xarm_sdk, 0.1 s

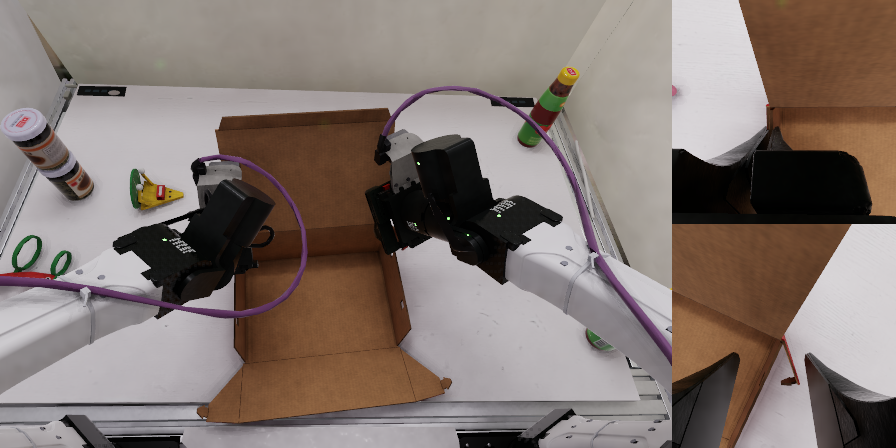R 337 -113 132, 61 36 -70, 51 -86 0, 55. L 305 140 103, 69 7 -72, 10 -100 0, 5. Camera -1 5 702, 51 -4 -86, -2 -100 4
right.set_servo_cartesian([337.4, -112.6, 132.1, -179.8, -45.2, 30.3])
right.set_gripper_position(529)
left.set_servo_cartesian([305.1, 140.2, 102.7, 180.0, -44.2, 5.7])
left.set_gripper_position(48)

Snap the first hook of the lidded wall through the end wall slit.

right.set_servo_cartesian([333.8, -115.6, 110.0, -179.5, -44.2, 30.0])
right.set_gripper_position(537)
left.set_servo_cartesian([305.1, 140.1, 102.8, 179.9, -44.2, 5.8])
left.set_gripper_position(0)
